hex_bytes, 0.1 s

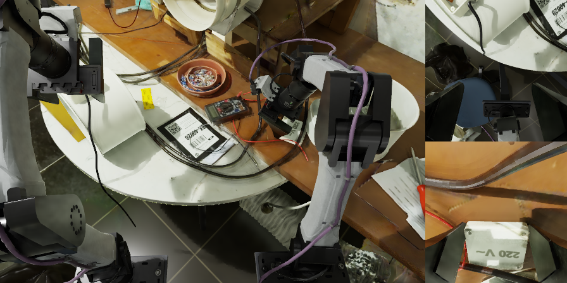R 209 680 524, -31 94 15, 45 1 89, 80. L -260 409 383, -2 87 49, 100 0 3, 87. Camera 697, 0 83 56, 100 0 0

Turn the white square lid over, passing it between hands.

8578368128008008003CC7FF86A8247947CB7D3000
